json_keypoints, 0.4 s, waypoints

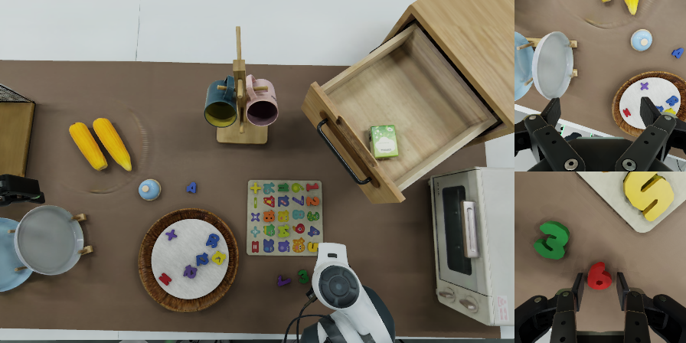R 292 -215 17, -19 -16 -97, 66 -75 0, 41. L 489 418 355, -10 1 -100, 35 -94 -4, 87. Camera 481 -15 859, 15 0 -99, 1 -100 0
{"right": {"points": [314.2, -195.6, 133.1, 271.8, -192.4, 16.8, 311.8, -238.4, 16.9]}, "left": {"points": [500.5, 416.9, 474.0, 507.4, 367.5, 352.5, 470.0, 467.6, 356.7]}}

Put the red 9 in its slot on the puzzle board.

{"right": {"points": [315.2, -195.0, 133.1, 285.0, -207.3, 17.1, 298.4, -222.8, 17.1]}, "left": {"points": [500.5, 416.9, 474.1, 507.4, 367.5, 352.5, 470.0, 467.6, 356.7]}}
